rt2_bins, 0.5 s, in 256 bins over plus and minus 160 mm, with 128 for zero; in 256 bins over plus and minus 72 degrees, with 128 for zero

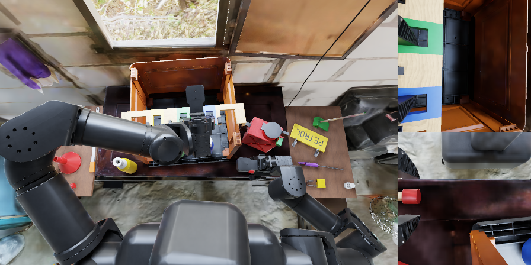R 265 -229 48, 0 17 -98, 100 -1 0, 50. L 411 14 318, 50 4 -86, 8 -100 0, 66. Camera 150 -1 1049, 28 1 -96, 0 -100 -1

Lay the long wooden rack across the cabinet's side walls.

0 128 131 113 128 128 128 231 128 132 109 128 128 128 174
